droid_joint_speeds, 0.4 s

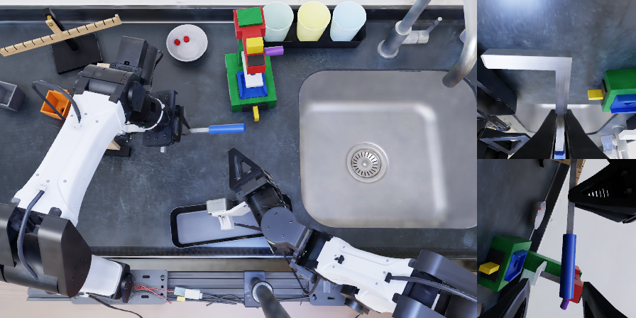R joints 61 76 14 52 33 -102, 249 2 143, 88 45 -16, 1 32 95, 43. L joints -12 95 78 -64 26 -101, 307 109 132, 1 -45 -89, 100 -2 2, 8. Camera 60 0 885, 24 0 -97, 1 -100 0

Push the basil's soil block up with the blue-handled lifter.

[0.00, 0.01, 0.01, 0.00, 0.00, -0.01, 0.53, 0.00, 0.00, 0.00, 0.00, 0.00, 0.00, 1.00]
